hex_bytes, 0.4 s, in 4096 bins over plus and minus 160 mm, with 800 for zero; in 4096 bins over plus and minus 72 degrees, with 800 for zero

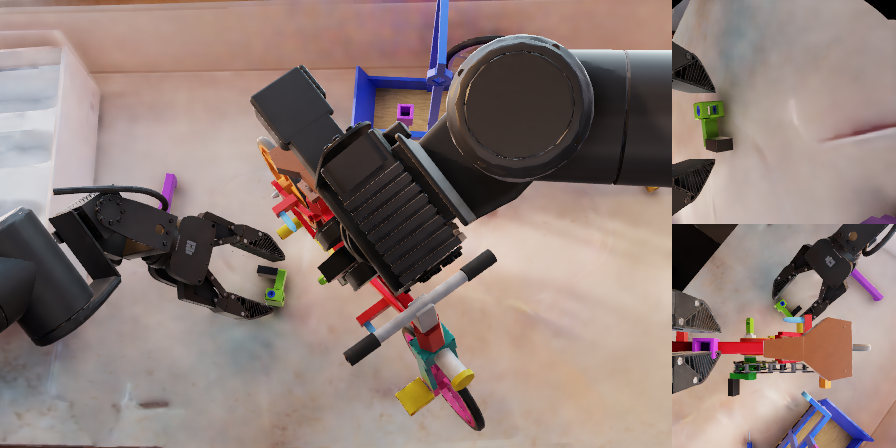R -11 653 196, -11 98 15, 81 0 59, 18. L -135 886 228, 69 72 -12, 17 0 98, 63. Camera 909, -6 94 33, 100 6 0

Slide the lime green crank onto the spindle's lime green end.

800800800800800800FFF80380A8397F78017FACA8
